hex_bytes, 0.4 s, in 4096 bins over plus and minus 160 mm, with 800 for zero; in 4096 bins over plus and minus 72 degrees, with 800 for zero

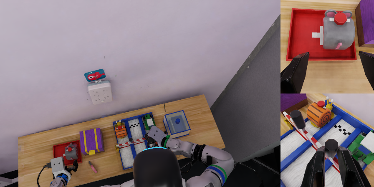R 18 1057 304, -71 57 42, 50 -1 87, 16. L -346 1098 193, -7 70 71, 97 -12 21, 70. Camera 1159, -1 90 44, 100 1 0

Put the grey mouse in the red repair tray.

79A80384B7FE7FF7FDFFF8008008008008008001D5
